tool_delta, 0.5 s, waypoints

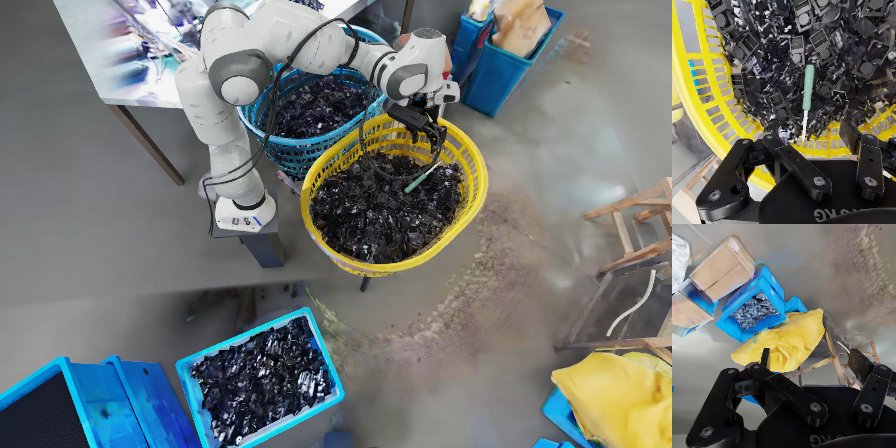R 407 714 -339, 46 88 7, -10 -2 99, 88. L 281 841 638, 19 96 -22, -62 29 73, 70. Camera 1688, 0 92 40, 100 0 0

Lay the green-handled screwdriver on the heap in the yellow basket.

done
